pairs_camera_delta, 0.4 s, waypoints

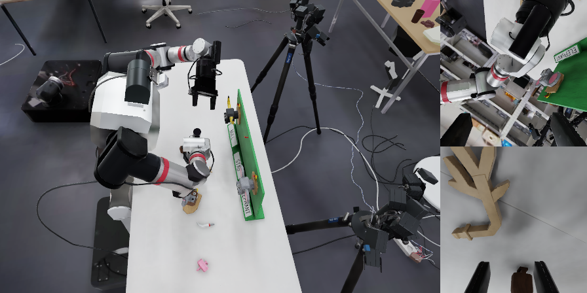R -141 58 1469, -14 28 95, -81 51 -27, 46. L -68 -177 1188, -6 100 -4, 75 7 65, 85. Camera 1285, 0 -57 -82

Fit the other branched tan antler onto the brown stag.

R: position x=+57 y=+24 z=-37 rotation rx=-6.4 ry=-0.9 rz=-10.1 grip=+1 | L: position x=+0 y=+0 z=+0 rotation rx=-0.4 ry=-0.3 rz=+0.2 grip=+1
